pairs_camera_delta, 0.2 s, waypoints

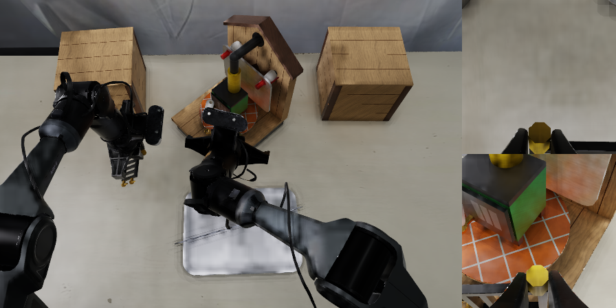R 5 -39 804, 19 -43 89, 97 20 -11, 12. L -199 -5 822, 15 38 91, -3 93 -38, 11. Camera 852, -1 -45 -89

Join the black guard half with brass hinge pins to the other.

R: position x=+0 y=+0 z=+0 grip=-12 | L: position x=+24 y=-23 z=+11 rotation rx=-0.6 ry=+9.4 rz=-8.1 grip=-11
